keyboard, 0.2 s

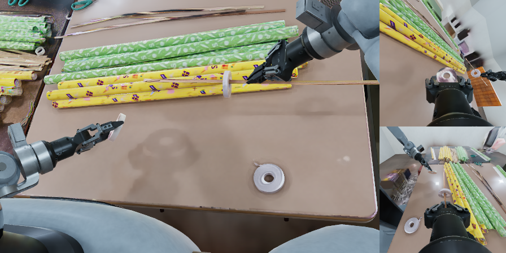R -29 685 506, -74 66 13, 18 0 98, 6. L -377 755 470, 68 47 56, 63 -76 -14, 75. Camera 845, -21 84 50, 97 24 0

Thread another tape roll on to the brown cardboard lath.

R> x6 L> d19 r13 w19 k4 q2 l10 x17
